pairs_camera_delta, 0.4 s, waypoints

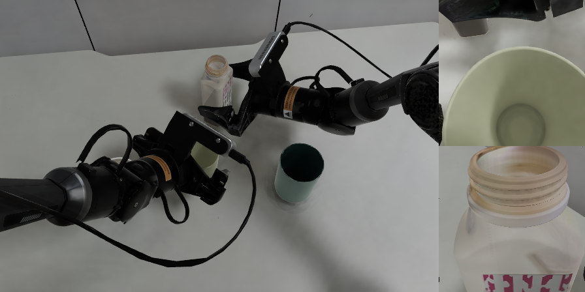R -2 -103 756, -87 -21 45, 43 -78 45, 95. L -36 22 689, 39 -13 91, 82 51 -27, 100. Camera 704, 0 -48 -88

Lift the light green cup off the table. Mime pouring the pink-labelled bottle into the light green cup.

R: position x=+0 y=+0 z=+0 rotation rx=+0.0 ry=+0.1 rz=+0.0 grip=-15 | L: position x=+0 y=+0 z=+0 rotation rx=+0.3 ry=+0.2 rz=-0.1 grip=-15
